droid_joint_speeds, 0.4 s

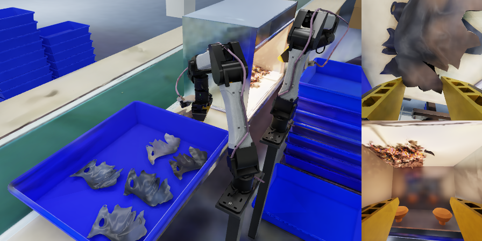R joints -97 94 81 -86 -56 77, 103 -469 230, 83 -2 -55, 0 100 -4, 94. L joints -40 123 93 -65 3 -56, 290 -64 38, -10 2 -100, 28 -96 -5, 62. Camera -174 795 686, 46 -68 -56, -83 -56 -1

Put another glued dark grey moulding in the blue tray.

[0.00, 0.00, 0.00, 0.00, 0.00, 0.00, 0.00, 0.00, -0.06, 0.20, -0.26, 0.00, 0.00, 0.42]
